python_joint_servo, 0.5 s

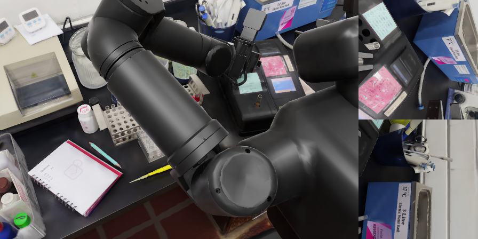R joints 0 -11 -28 -145 -5 68 38, 461 -332 174, 93 24 -27, 25 -97 -1, 107. L joints 62 160 50 -119 115 -6 27, 427 -127 137, 47 -67 -57, -82 -57 -1, 11. Camera -143 362 714, 58 -25 -77, -39 -92 0
right.servo_j([0.004, -0.188, -0.485, -2.533, -0.092, 1.194, 0.670])
right.gripper.move(0.107)
left.servo_j([1.078, 2.793, 0.877, -2.082, 2.006, -0.106, 0.468])
left.gripper.move(0.011)

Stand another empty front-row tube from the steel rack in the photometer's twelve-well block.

left.servo_j([1.092, 2.785, 0.894, -2.082, 2.012, -0.094, 0.479])
left.gripper.move(0.021)
